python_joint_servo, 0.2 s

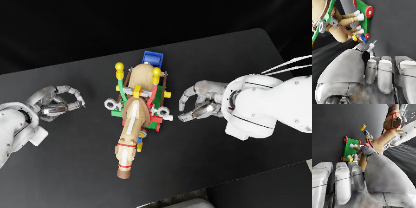R joints 130 -36 -56 112 -10 -18 -21, 410 -67 192, -21 63 -75, -80 33 50, 23, tips -39 -84 193, -36 -113 193, -18 -80 94, 2 -81 88, 23 -81 82. L joints 86 -47 -23 61 -34 10 7, 546 230 108, -5 -80 -60, 86 27 -43, 12, tips -36 89 190, -37 110 192, -17 77 97, 3 78 91, 24 78 85. Camera 265 36 727, 33 -7 -94, -21 -98 0
right.servo_j([2.271, -0.632, -0.975, 1.958, -0.174, -0.307, -0.360])
right.gripper.move(0.023)
right.move_thumb(-0.039, -0.084, 0.193)
right.move_index(-0.036, -0.113, 0.193)
right.move_middle(-0.018, -0.080, 0.094)
right.move_ring(0.002, -0.081, 0.088)
right.move_little(0.023, -0.081, 0.082)
left.servo_j([1.497, -0.819, -0.402, 1.058, -0.599, 0.174, 0.125])
left.gripper.move(0.012)
left.move_thumb(-0.036, 0.089, 0.190)
left.move_index(-0.037, 0.110, 0.192)
left.move_middle(-0.017, 0.077, 0.097)
left.move_ring(0.003, 0.078, 0.091)
left.move_little(0.024, 0.078, 0.085)

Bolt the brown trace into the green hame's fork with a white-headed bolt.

right.gripper.move(0.025)
right.move_thumb(-0.039, -0.085, 0.193)
left.servo_j([1.430, -0.861, -0.342, 1.094, -0.428, 0.223, 0.159])
left.gripper.move(0.000)
